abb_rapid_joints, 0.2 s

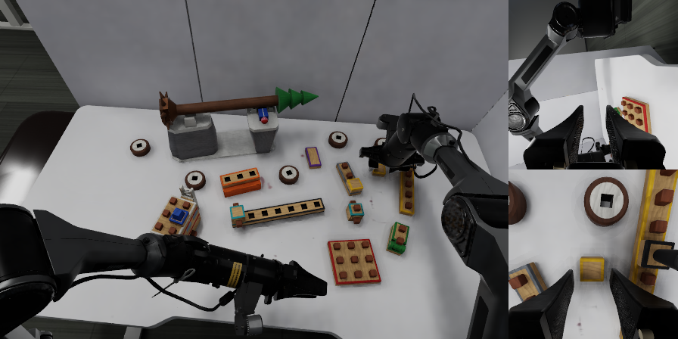R joints 5 136 -107 -4 52 9, 521 -284 32, 25 -2 -97, -8 -100 0, 44. L joints -48 104 -40 56 -54 71, 163 -94 149, -4 -96 -28, 10 27 -96, 28. Camera 13 -10 697, 57 6 -82, 11 -99 0
T_ROB_R: MoveAbsJ [4.9,136.2,-107.2,-4.1,52.5,9.4], vmax, fine, tool0;
T_ROB_R: g_MoveTo 44.2;
T_ROB_L: MoveAbsJ [-48.1,104.4,-40.3,55.6,-53.8,71.4], vmax, fine, tool0;
T_ROB_L: g_MoveTo 27.9;

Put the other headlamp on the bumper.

T_ROB_R: MoveAbsJ [4.7,137.0,-107.0,-4.1,50.9,8.8], vmax, fine, tool0;
T_ROB_R: g_MoveTo 44.9;
T_ROB_L: g_MoveTo 28.1;
